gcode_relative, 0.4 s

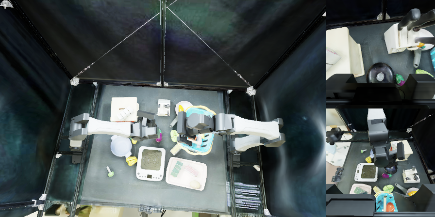R 18 -122 276, 3 73 -69, 100 -6 -2, 74. L 97 59 75, 62 -13 -77, -21 -98 0, 47. Camera -228 -36 1220, 37 0 -93, 2 -100 1

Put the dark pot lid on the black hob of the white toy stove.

T2 G91 G1 X11.6 Y-4.1 Z-44.6 A0.3 B-0.1 C0.1 S46.9
